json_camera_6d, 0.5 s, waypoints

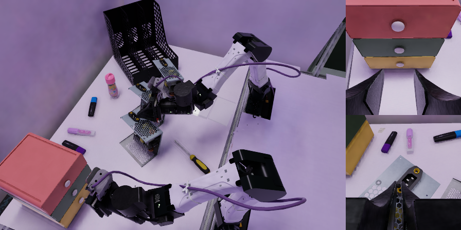R -123 -5 959, -99 -1 15, 12 -67 73, 5. L -237 229 757, -89 -21 39, 42 -73 55, 38. Camera 942, 0 -60 -80
{"right": {"position": [-0.123, -0.005, 0.959], "rotation": [-0.093, -0.741, -0.664, 0.117, -0.671, 0.732], "gripper": 0.005}, "left": {"position": [-0.237, 0.229, 0.757], "rotation": [-0.169, -0.652, -0.739, 0.416, -0.727, 0.547], "gripper": 0.038}}

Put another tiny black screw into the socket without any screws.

{"right": {"position": [-0.124, 0.002, 0.967], "rotation": [-0.108, -0.735, -0.670, 0.120, -0.678, 0.725], "gripper": 0.000}, "left": {"position": [-0.237, 0.229, 0.757], "rotation": [-0.167, -0.653, -0.739, 0.417, -0.726, 0.547], "gripper": 0.038}}
